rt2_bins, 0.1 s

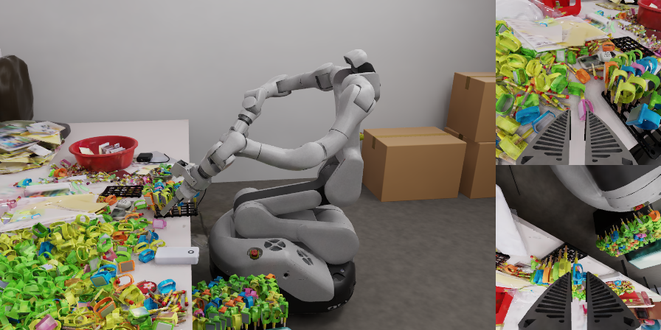R 300 46 154, 49 59 -64, -77 64 0, 26. L 486 316 88, 62 -28 -73, -41 -91 0, 26. Base. Camera 258 1865 829, -5 -94 -34, -100 5 0

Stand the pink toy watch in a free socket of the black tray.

0 128 128 128 128 128 128 200 131 123 122 129 128 133 200 128 128 128
